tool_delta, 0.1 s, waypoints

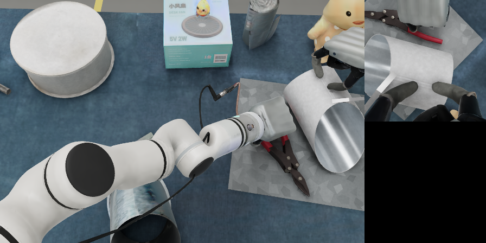R 302 623 386, -18 98 -11, -56 -1 83, 20, tips 11 99 112, 1 121 140, -13 87 93, -29 86 83, -46 85 74. L 183 738 298, -9 100 -3, 88 10 46, 14, tips -14 102 112, 1 122 142, 11 88 85, 26 89 73, 44 91 67. Camera 751, 0 91 42, 100 0 0

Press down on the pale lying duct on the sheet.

R498496503501500501499i500500500 L500500500500500499486t500500500i500499500
